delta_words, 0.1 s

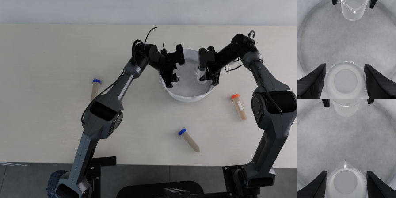R 208 844 434, -42 91 0, 0 0 100, 51. L 95 842 430, 52 85 6, 11 1 -99, 52. Camera 959, -2 94 35, 100 2 0

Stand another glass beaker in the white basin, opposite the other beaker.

R right 0 open 13 L open 13
